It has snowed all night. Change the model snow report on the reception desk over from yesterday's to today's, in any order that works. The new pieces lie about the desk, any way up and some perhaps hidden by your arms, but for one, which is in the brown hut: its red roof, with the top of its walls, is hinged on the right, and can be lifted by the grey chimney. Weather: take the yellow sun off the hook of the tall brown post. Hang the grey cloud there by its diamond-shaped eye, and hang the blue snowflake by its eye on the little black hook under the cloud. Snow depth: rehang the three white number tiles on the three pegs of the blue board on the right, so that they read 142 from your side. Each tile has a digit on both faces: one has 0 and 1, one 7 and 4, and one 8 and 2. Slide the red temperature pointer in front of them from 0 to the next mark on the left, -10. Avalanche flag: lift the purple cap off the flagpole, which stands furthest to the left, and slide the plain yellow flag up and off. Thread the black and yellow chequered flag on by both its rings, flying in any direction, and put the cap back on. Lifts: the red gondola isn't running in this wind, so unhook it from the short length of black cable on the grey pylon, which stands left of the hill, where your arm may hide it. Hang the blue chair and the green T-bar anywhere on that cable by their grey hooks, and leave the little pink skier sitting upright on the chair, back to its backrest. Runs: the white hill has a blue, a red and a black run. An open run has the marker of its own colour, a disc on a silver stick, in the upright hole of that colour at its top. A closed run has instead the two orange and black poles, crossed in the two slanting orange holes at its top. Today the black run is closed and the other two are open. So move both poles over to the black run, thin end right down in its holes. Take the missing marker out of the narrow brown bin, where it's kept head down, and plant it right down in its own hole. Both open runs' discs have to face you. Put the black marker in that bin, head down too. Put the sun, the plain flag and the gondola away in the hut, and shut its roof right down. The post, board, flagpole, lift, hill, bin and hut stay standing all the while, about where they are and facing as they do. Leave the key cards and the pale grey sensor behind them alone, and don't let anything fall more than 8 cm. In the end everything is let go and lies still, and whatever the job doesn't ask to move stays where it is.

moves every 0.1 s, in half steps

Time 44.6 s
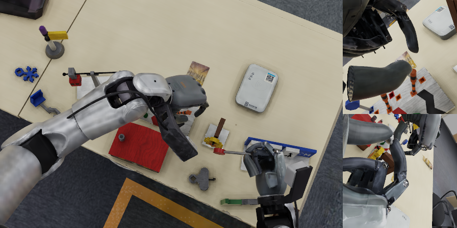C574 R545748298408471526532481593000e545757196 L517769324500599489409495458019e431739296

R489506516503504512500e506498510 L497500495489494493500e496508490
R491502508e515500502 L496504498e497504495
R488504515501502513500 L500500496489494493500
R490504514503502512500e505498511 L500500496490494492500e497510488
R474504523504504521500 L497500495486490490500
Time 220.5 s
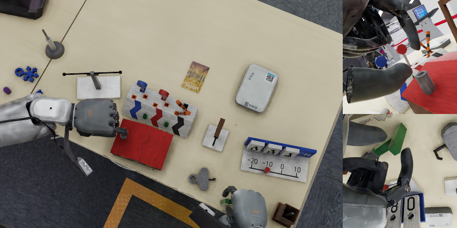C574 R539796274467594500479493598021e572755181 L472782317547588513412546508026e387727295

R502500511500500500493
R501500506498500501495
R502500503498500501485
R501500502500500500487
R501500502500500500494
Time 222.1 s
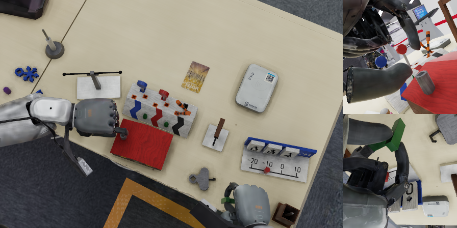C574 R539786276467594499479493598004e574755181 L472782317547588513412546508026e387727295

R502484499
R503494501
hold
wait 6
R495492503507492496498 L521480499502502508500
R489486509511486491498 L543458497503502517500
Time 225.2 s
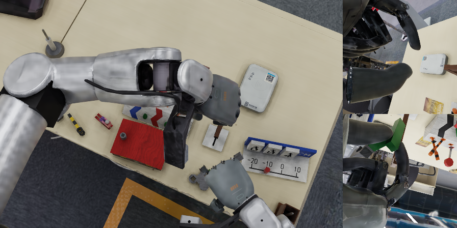C574 R527767288496593535420476555004e585747202 L524730312481595525405475520026e445697318

R484476519519476486498 L509492499
R483472522519476486498 Le499488503
R483472522518476484498 Le499486503
R480470522520476483498 L500502504
R480470522521476485498
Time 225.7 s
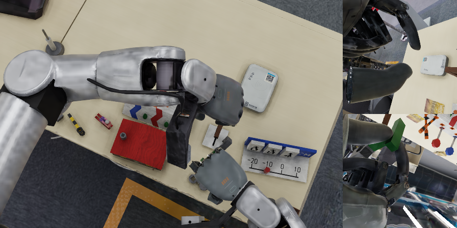C574 R522760292499587550407480532004e586742211 L524729312480595525405475520026e445695318

R482472520519476486498
R483472522518476484498e510462550
R488482515513486490498e513468537
R495478519513488490498
R491482512513484490498
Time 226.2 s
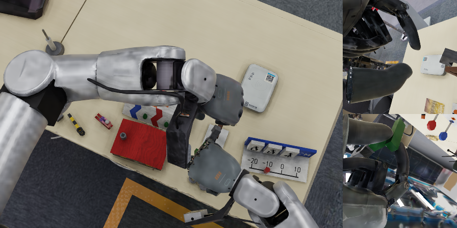C574 R519755296498580560402488514004e587736220 L524729312480595525405475520026e446695318

R490480514513484490498
R493490507506490494498
R493492507507494496498
R491494505507492496498
R491494505506492494499e503480520
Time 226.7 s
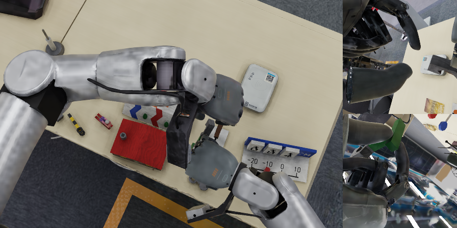C574 R517753298497576565400492504004e587733224 L524730312480595525405475520026e446695318

R493492507506492494499e503480520
R497486511507492496499
R495490508507492496499
R495494503504494495499
R497498502
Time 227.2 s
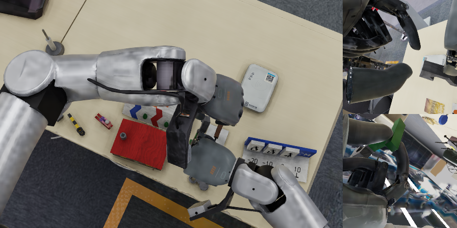C574 R516751299496573568400496499004e587730227 L524730312480595525405475520026e446695318

hold
hold
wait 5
L497508499
L494518501
L492526502
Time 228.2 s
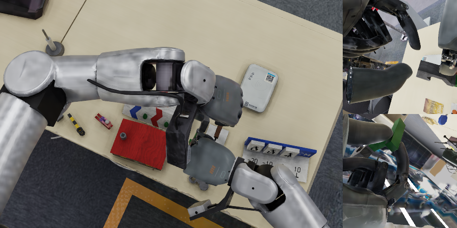C574 R516751299496573568400496498004e587730228 L524731312480595525405475520026e445696318

L493524504
L495518503
L495514503
L495514503
L495514503
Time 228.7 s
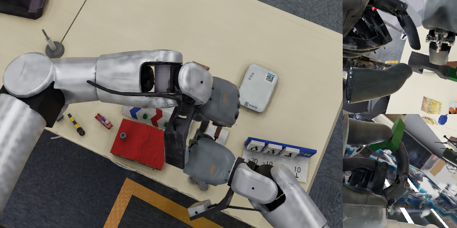C574 R516751299496573568400496498004e587730228 L523735313480595525405475520026e444698318

L495514503
L497510502498500501489
L499508503498500501489
L501506502500500500491
L502504499
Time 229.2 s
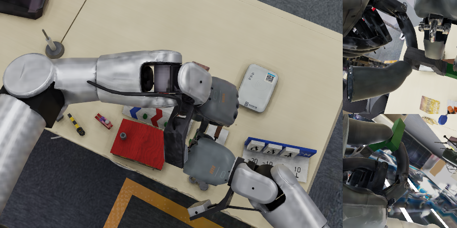C574 R516751299496573568400496498004e587730228 L523737313480595525405475520017e444698318

L502502499500500500490
L500502500500500500491
hold
hold
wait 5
R500500500501500502515
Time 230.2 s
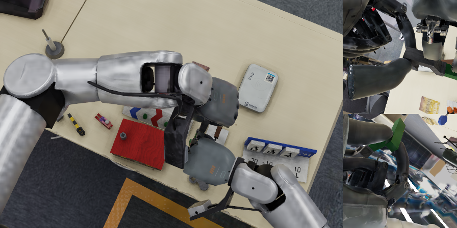C574 R516751299496573568400497498004e587730228 L523737313480595525405475520012e444698318

R500500500501500502515
R505502497500500500520
R510504496500500500513
R509490485500500500507
R508476474
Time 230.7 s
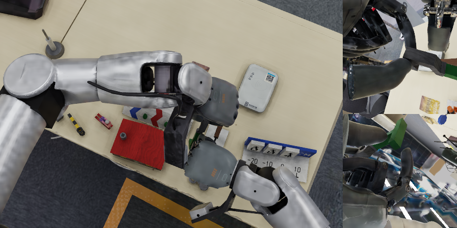C574 R517750297496573568400496497023e588730226 L523737313480595525405475520012e444699318

R505470471
R508470471
R507482484
R505494497
hold
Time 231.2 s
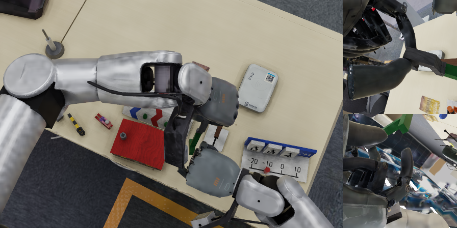C574 R517745292496573568400496497023e592729224 L523737313480595525405475520012e442699318

hold
L478512514508498498491
L454526528515496493491
L443534537515494493491
L444534535515496493491
L444534535517496494491e432540497
